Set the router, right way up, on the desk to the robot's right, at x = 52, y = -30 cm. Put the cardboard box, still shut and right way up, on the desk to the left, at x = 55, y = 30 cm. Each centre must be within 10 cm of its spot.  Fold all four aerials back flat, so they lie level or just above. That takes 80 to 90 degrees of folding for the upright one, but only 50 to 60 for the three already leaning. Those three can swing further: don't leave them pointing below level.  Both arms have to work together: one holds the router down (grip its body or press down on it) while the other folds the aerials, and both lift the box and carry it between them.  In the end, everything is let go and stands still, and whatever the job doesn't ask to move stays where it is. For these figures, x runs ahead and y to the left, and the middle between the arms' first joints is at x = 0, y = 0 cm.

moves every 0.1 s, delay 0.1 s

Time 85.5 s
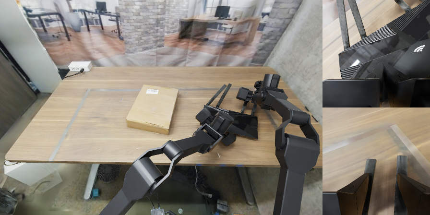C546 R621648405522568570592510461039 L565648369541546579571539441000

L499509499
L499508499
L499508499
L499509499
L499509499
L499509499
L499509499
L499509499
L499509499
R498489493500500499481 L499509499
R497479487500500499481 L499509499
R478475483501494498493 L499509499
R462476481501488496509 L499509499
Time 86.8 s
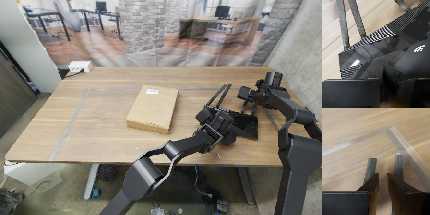C546 R618642401522567570592509463024 L565648369541546579571539441000

R447480481501482494500 L499509499
R442481483502480493500 L499509499
R439484494503478492500 L499509499
R437487504503476491500 L499508499
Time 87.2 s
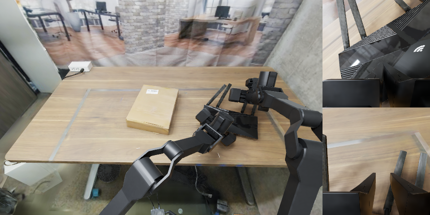C546 R595634396507564576599501489020 L565648369541546579571539441000

R443490513504478491500 L499509499
R449492517504480492500 L499509499
R474500524503488495500 L499509499
R496507529501495498500 L499509499
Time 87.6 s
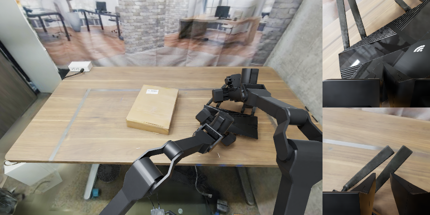C546 R577631401493560580599492515020 L565648369541546579571539441000

R509515529 L499509499
R509517527 L499509499
R507521524 L499509499
R506524521 L499509499
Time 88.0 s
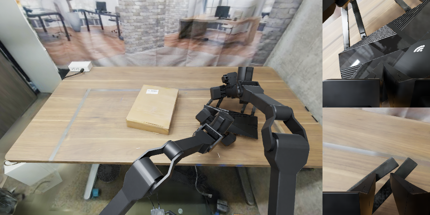C546 R579638413492560579598491516020 L565648369541546579571539441000

R504521514 L499509499
R502518509 L499508499
R502515506 L499509499
R502514505 L499509499
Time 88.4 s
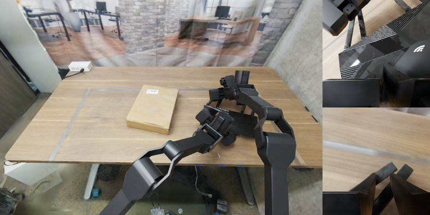C546 R580645417492560579598491517020 L565648369541546579571539441000

R501508503 L499500499
R501503501 L498492498
L498489498
L498487499
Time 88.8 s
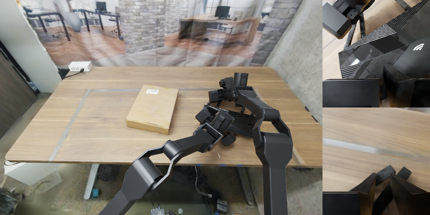C546 R581648418492560579598492517020 L564648368540549578570539440000

L500490500
L501496499
hold
hold
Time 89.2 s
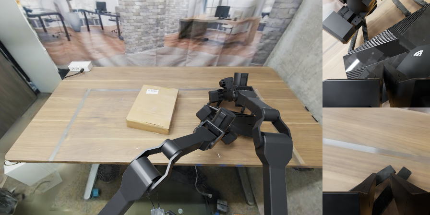C546 R581648418492560579598491517020 L565644368540548578570539440000

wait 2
R499493498501500500540 L489496497500503505514
R500487495501500500540 L479489494501506508508
R494485491500497498529 L463484492502509513506
R488485489498494496508 L454481491503510517500
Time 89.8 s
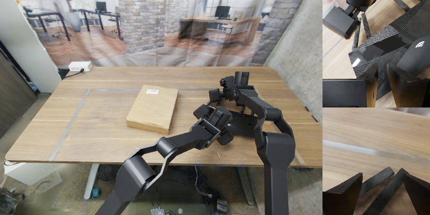C546 R580644417491560580598490518063 L557641366541552575562545435001

R477493487497489493500 L445486499503511520506
R469500485496485492500 L440491506502512521500
R464504484496482491500 L437498514502512520500
R462503483496481490500 L438501518502511519500
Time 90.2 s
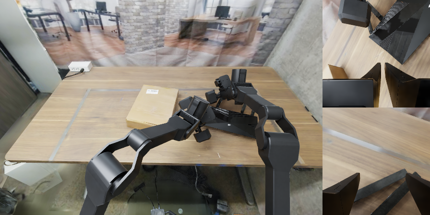C546 R569642411482565574591482537063 L533635368538561570536560428005

R462502483497481490500 L439503519501511518500
R462502482497481491500 L438502519501510517500
R462502482498480491500 L438501519501511515500
R463502483498479491500 L439500519501511515500
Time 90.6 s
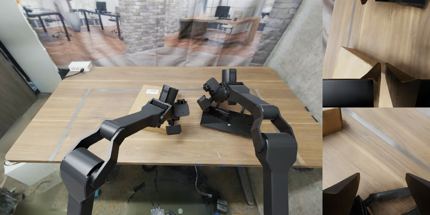C546 R554642404472570566575473561063 L509636375535568564510566425005

R462502483499479491500 L439501519501511514500
R462501483499479492500 L438500520501511513500
R462502483499480493500 L439500520502511511500
R463501483500479493500 L440500520502511510500
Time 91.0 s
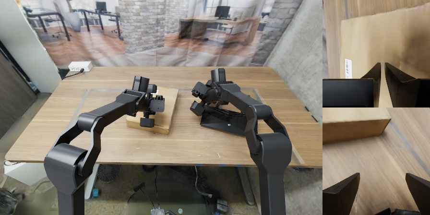C546 R538643397461574555550467580063 L484636383534573559487566426005

R466501484500481493500 L441501526502510509500
R469501485500482494500 L444502531502511509500
R473501488501485496500 L453504533502510507500
R477502490501487497500 L460504532502508505500
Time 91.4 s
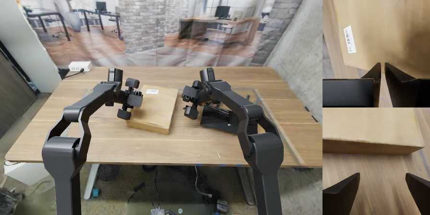C546 R527643392455577546529464589063 L464637393534575557472566430005

R483501492500490497500 L472503525501506503500
R487500494500492498500 L479502519501505503500
R494500497500496499500 L490502510
R498502499 L498500503
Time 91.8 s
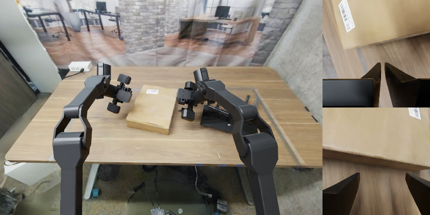C546 R520643389452578540515462591063 L453638402536576555463565434005

hold
hold
hold
hold
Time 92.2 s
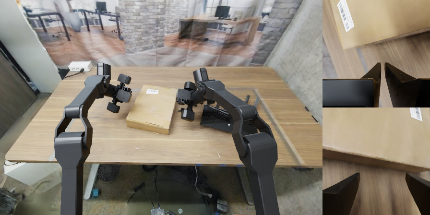C546 R520643389452578540515462592063 L453638402536576554463565434005

R498510499 L504510501499501498500
R495520499499502501500 L509519501498502497500
R493524499 L512524499497503497500
R492523499 L513524499497503498500
R491514500 L513513498
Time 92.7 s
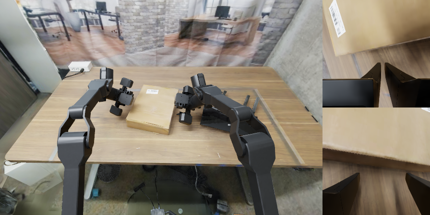C546 R518651388452578540517463592063 L457646402540576551463565433005

R489507502500501500500 L512506497
R490500503 L510503497
R491499503 L509499498
R492499502 L509500498
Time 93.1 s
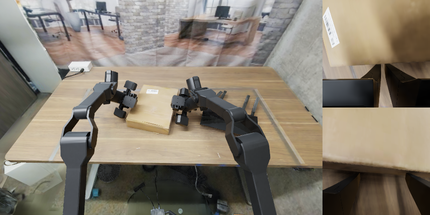C546 R515653389453578541518463591063 L460648401540576551463564433005

R490499502 L510500498
R491498501 L509498498
R492496500 L510497497
R492490498 L510490497
